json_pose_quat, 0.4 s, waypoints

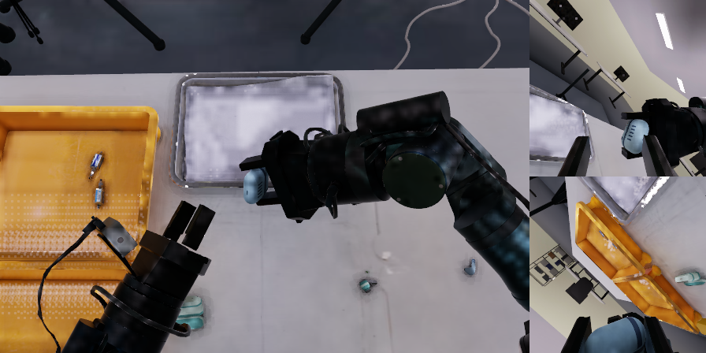R 382 0 244, 14 79 -60, -69 -36 -63, 47. L 332 88 252, 89 -44 13, -38 -55 74, 47. Camera 131 -6 860, 39 -1 -92, -1 -100 0
{"right": {"position": [0.382, 0.000, 0.244], "rotation": [0.434, -0.818, 0.362, 0.109], "gripper": 0.047}, "left": {"position": [0.332, 0.088, 0.252], "rotation": [0.457, 0.649, 0.125, 0.595], "gripper": 0.047}}

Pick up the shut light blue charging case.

{"right": {"position": [0.382, -0.001, 0.243], "rotation": [0.434, -0.818, 0.362, 0.108], "gripper": 0.003}, "left": {"position": [0.339, 0.085, 0.267], "rotation": [0.542, 0.611, 0.248, 0.521], "gripper": 0.048}}
